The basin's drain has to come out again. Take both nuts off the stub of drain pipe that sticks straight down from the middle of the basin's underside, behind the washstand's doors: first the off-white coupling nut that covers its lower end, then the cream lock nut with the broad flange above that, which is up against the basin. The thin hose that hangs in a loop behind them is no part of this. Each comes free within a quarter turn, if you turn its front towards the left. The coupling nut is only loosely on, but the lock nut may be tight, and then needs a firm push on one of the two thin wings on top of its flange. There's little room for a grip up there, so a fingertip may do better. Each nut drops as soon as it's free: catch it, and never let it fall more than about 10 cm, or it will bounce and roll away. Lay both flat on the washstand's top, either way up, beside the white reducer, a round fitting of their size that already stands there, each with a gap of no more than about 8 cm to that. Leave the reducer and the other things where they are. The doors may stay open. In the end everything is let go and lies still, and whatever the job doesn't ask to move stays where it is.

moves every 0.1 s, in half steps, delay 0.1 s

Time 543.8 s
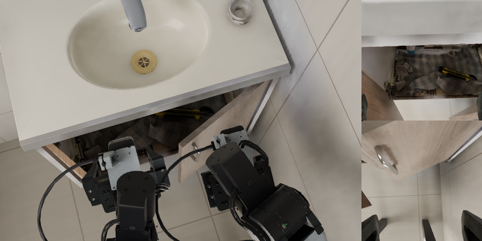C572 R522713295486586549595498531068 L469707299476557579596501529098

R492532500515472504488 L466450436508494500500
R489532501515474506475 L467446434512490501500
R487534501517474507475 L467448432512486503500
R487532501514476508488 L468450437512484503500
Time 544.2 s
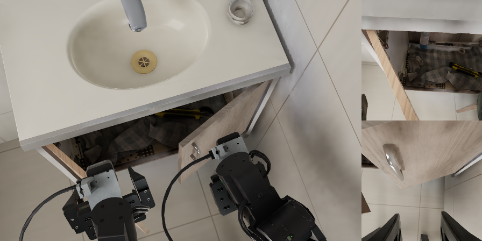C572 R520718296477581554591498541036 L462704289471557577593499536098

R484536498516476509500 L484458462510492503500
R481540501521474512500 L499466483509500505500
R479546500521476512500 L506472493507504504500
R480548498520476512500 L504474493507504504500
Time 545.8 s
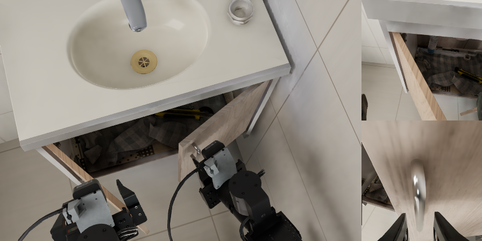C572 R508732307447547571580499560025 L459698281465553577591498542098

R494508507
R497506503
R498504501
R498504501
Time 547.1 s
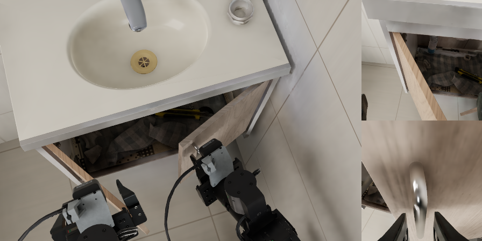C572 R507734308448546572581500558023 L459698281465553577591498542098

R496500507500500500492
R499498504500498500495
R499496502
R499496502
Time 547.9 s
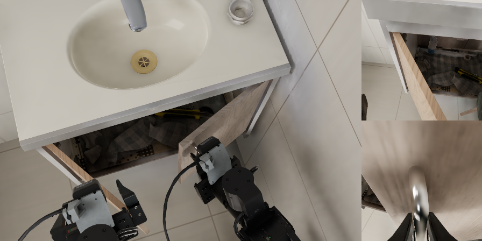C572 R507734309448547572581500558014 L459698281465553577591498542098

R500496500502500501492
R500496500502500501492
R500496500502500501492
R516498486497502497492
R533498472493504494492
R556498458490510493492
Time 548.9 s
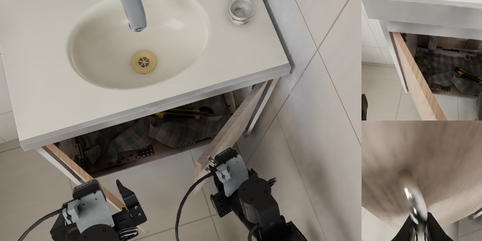C572 R517735301455554571585501552010 L459698281465553577591498542098

R574492473493532494490
R584490474493540494490
R576490480495538495490
R562490488499534498490
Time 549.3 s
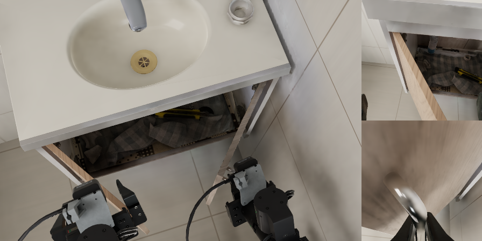C572 R526735297464558573590501543011 L459698281465553577591498542098

R548488493501528498514
R543488494502526499506
R541472480493522494500
R536452469486514492500
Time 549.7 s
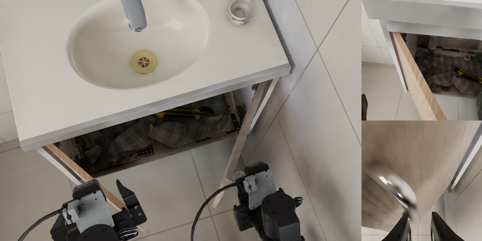C572 R532736293472562574594501535019 L459698281465553577591498542098

R531412480494514490500
R516386496504506493500
R504374507512498493500
R499376512515496492500
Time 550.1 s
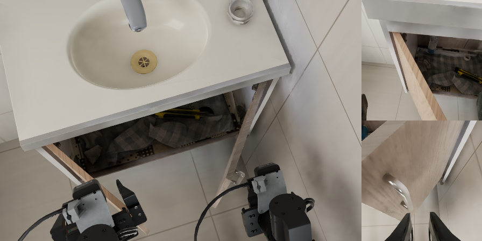C572 R535722290477565572595499531017 L459698281465553577591498542098

R473404521510484486495
R452430530505474483495
R443466538500476479500
R439484541498478479500
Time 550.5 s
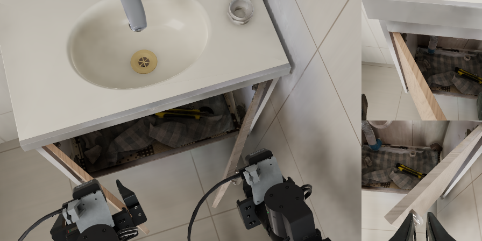C572 R530707293472562573591494540013 L459698281465553577591498542098

R439490539500478479500
R438486543505478481500
R436486542509478484500
R432484541511476484500
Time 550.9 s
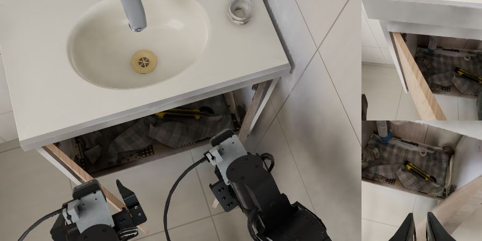C572 R518707300469569565583487554013 L459698281465553577591498542098

R457484527510484488500
R455488527514484487500
R446482530522482490500
R436486536523480486500
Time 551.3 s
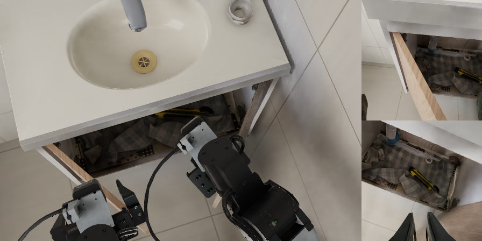C572 R506708307465569564575479563013 L459698281465553577591498542098

R441508539526480480500
R444522542531482478500
R465532529525486478500
R479560529523488469500
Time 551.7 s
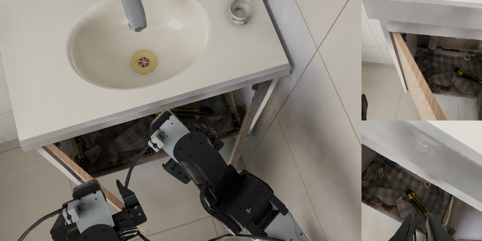C572 R494707314460559570567467567013 L459698281465553577591498542098

R484572533527490470500
R490570526523492469500
R501580517520494466500
R506582516523496469500
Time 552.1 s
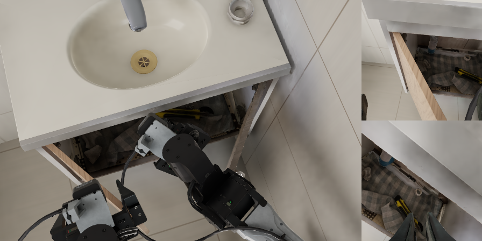C572 R490716320461553575559452564013 L459698281465553577591498542098

R510594515524496467500
R513574506516498471500
R514570510513502477500
R511572520514506481500
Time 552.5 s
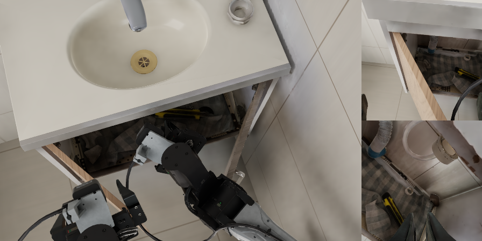C572 R490727323465549580552439560013 L459698281465553577591498542098

R514586523509508482500
R529568508504506478500
R541536495504504480500
R546508490506502485500
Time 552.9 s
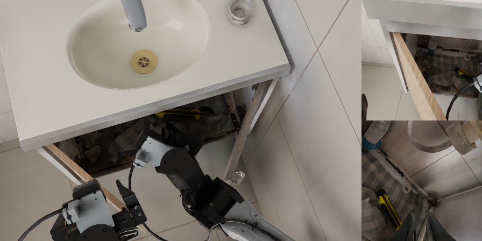C572 R491739325468546583548432556013 L459698281465553577591498542098

R551496488510500488500
R548496485508498488500
R545502482506494485500
R540504478508492486500
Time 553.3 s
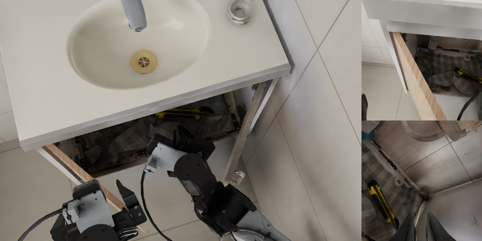C572 R497737323470543585545428553013 L459698281465553577591498542098

R538502476508488486500
R541500472511484482505
R544498471514480481505
R558494473521478477506
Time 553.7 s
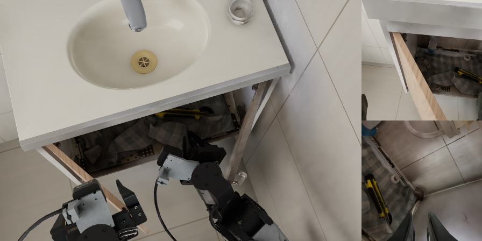C572 R503736319465540585537422551016 L459698281465553577591498542098

R563492474524476476500
R564488479529472473500
R559486482532470474500
R533494485523474479500
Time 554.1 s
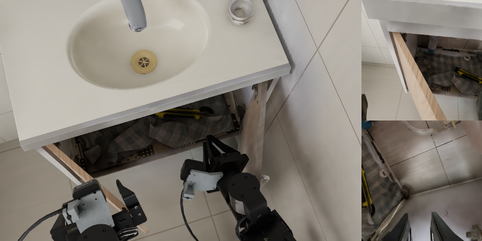C572 R514733316460531586526413543020 L459698281465553577591498542098

R521500485521472479505
R520500489519472483505
R527500491519476483500
R511504491514480487500
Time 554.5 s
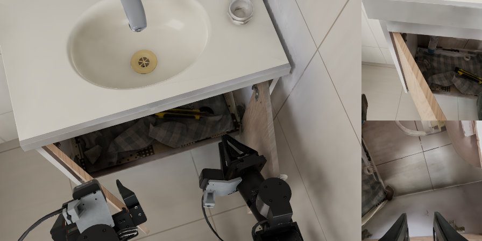C572 R520729315455523586517407533024 L459698281465553577591498542098

R503502488513480489500
R507502491513484491500
R514502496512488493500
R511502497510488494500
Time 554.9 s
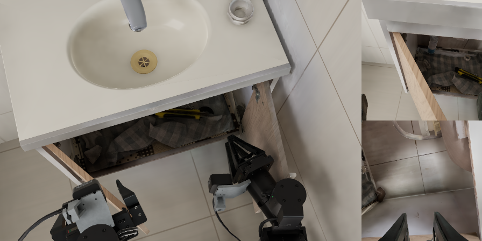C572 R524728314449517584509404525024 L459698281465553577591498542098

R511504497508488494500
R511504497508490494500
R511506497508490494500
R507508498503494497500
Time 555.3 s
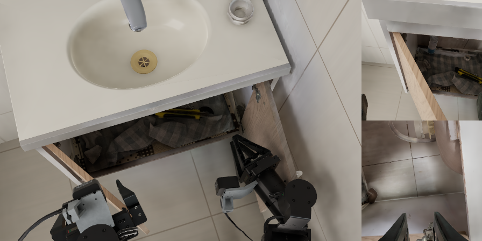C572 R526726314445512583506402519024 L459698281465553577591498542098

R504512499
R504512501
R505514504
R505514504
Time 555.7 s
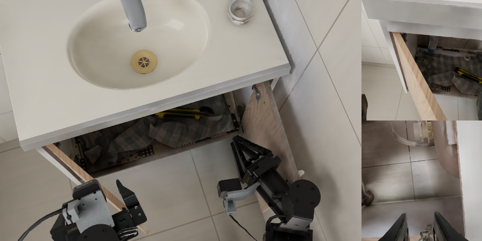C572 R526726313443511581504402517024 L459698281465553577591498542098

R507514504
R507514504
R505512504
R502508501
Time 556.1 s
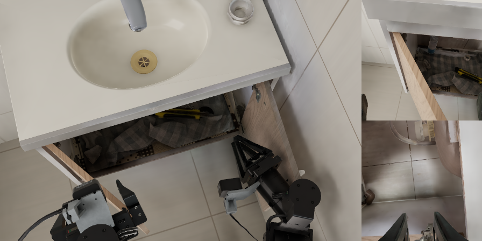C572 R527726313443512582504402517024 L459698281465553577591498542098

hold
hold
hold
R470498504508496500500
R439498510516490501500
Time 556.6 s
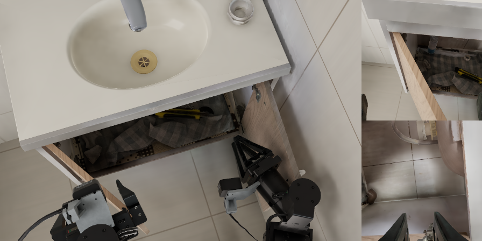C572 R526727314443512582504401517024 L459698281465553577591498542098

R420502512516486501500
R449508512505496504500
R462510533499500504500
R460504553501500504500
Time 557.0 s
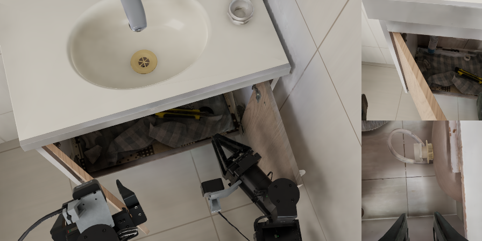C572 R516727315437505577501400508024 L459698281465553577591498542098

R451510561496496505500
R448504564500492506500
R445484568508486509500
R440472570512480510500
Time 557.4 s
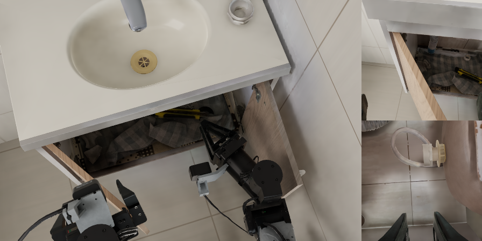C572 R510733324435505576502400509024 L459698281465553577591498542098

R451476546506482508500
R444476542508476509500
R437470546514468508500
R430474555514464508500
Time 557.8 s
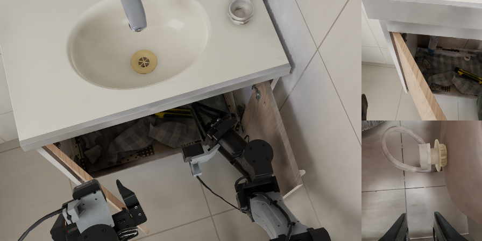C572 R505733334432501573504400505024 L459698281465553577591498542098

R442480536510470507500
R449480527509472507500
R454478524509474507500
R456480525509474507500
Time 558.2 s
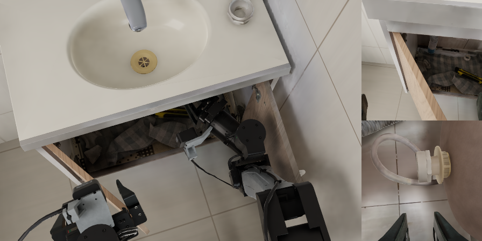C572 R499733343424495565506400500024 L459698281465553577591498542098

R461480520509476507500
R467482515507480506500
R471482515507482504500
R473482513505484504500
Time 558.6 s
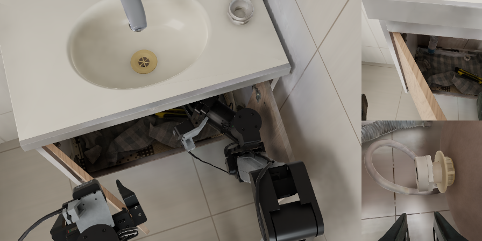C572 R494733348418491557508400497024 L459698281465553577591498542098

R475482514505486504500
R475480514507486504500
R478482512507486504500
R479482509505488504500
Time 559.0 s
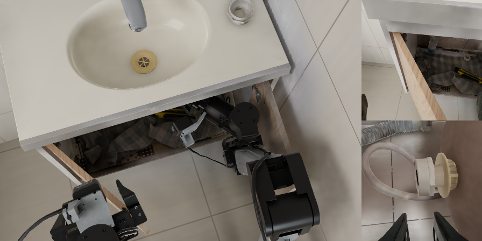C572 R492733350416490553509401496024 L459698281465553577591498542098

R482482503503490503500
R485482502503492503500
R485482502503494503500
R487482502503494503500
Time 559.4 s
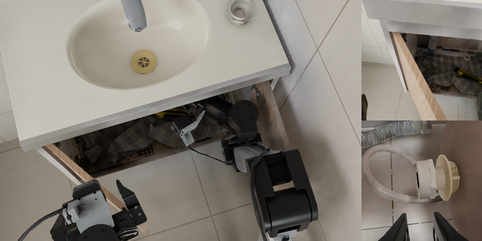C572 R492733350415489551510401495024 L459698281465553577591498542098

R487482502503494503500
R491486502
R492494500
R494498498
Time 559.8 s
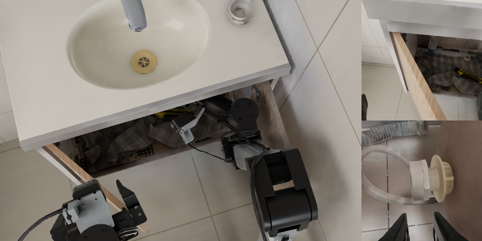C572 R491731351414488550511401494024 L459698281465553577591498542098

R494500498
R496498499
R496498499
R496500499
hold
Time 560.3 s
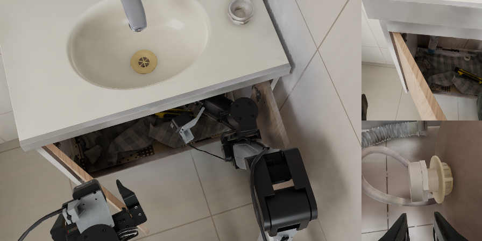C572 R491731351414488550511401494024 L459698281465553577591498542098

hold
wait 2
R488496499
R478492498
R471490500
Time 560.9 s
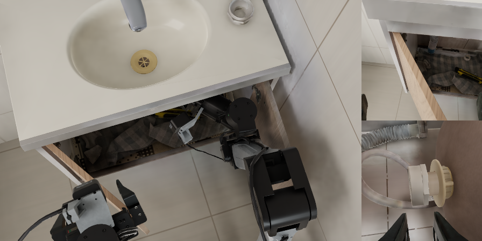C572 R490731351414488549511401494024 L459698281465553577591498542098

R473490507
R477490516502506501500
R479494523502508501500
R488502521500508500500
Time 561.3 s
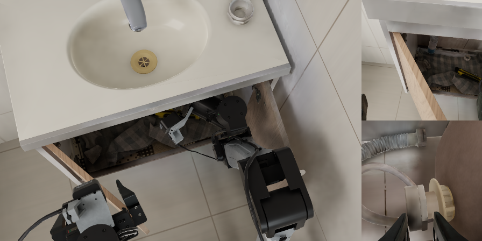C572 R483729350412487546512401495024 L459698281465553577591498542098

R498506516500508500500
R505506512501508498492
R506504510501508498492
R506502508502506499487
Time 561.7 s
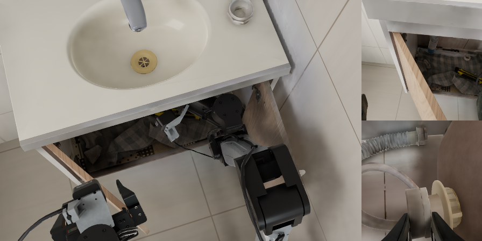C572 R482730352413487547512401495020 L459698281465553577591498542098

R504502507501506498488
R504502507500506500488
R504500507500506500492
R504502507500506500492
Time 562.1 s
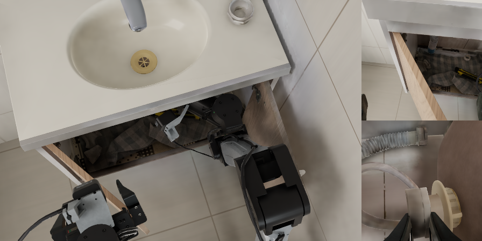C572 R482730352413487547512401494018 L459698281465553577591498542098

R504502501498520499492
R503502497496536499490
R502502494496550499490
R502502494499554498490
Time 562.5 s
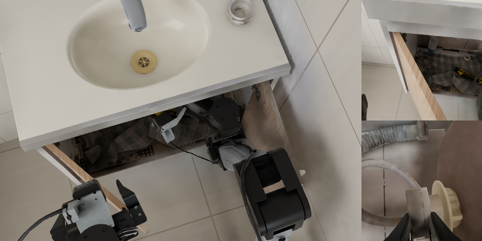C572 R481729351418488555510401493018 L459698281465553577591498542098

R502502494501554498490
R502502494501552498490
R501502496498552499490
R501502496498550499490
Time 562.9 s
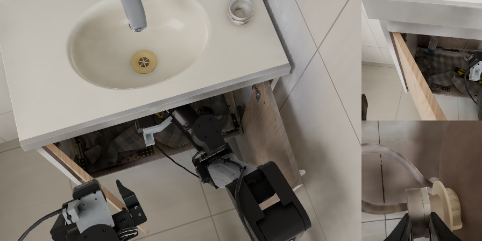C572 R480729351436488576507401491018 L459698281465553577591498542098

R501502496498550499490
R503504497499550498490
R503504497501550498490
R503504497501550498490
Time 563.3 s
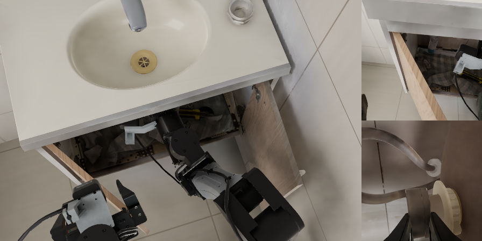C572 R479730350460489591504401490018 L459698281465553577591498542098

R503504497500550500490
R505504497500550500490
R505502497502548501490
R505502497502548501490
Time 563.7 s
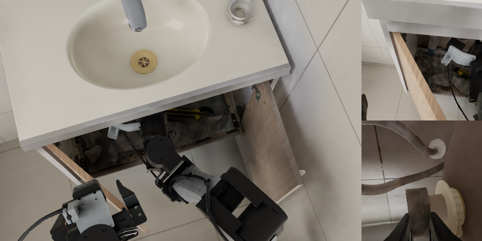C572 R478731350485489598499401489018 L459698281465553577591498542098

R505506497496546499490
R507512496490542499490
R509512496489530501490
R510516494493520502490
